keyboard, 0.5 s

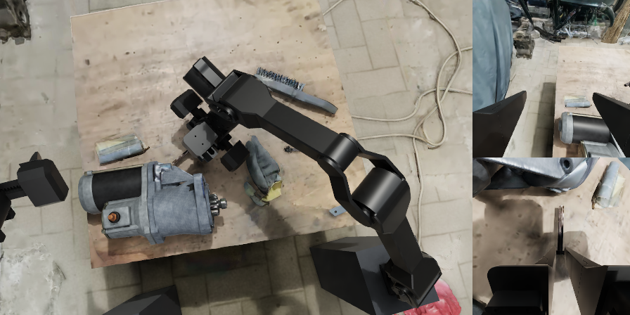R -79 741 209, -47 87 -15, -68 -24 69, 9. L -340 506 106, -21 65 73, 97 2 26, 86. Camera 774, 1 97 23, 100 -1 0

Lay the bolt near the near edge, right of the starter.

R> d8 r4 w2 x9
